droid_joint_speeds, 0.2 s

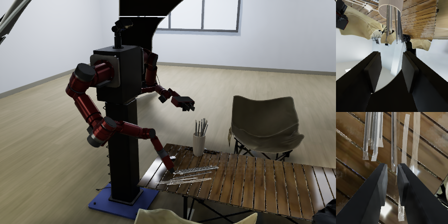R joints 145 -67 -12 78 43 -40 -142, 447 -242 61, 33 27 -90, 63 -77 1, 14. L joints -71 -66 134 -119 33 14 133, 425 218 286, 75 -63 -21, 61 78 -16, 31. Camera 952 -1674 976, -32 88 -34, 94 34 0

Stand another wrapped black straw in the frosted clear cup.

[-0.04, -0.01, 0.00, -0.06, -0.02, 0.07, 0.02, 0.81, 0.00, 0.00, 0.00, 0.00, 0.00, 0.00, 0.00, 0.62]
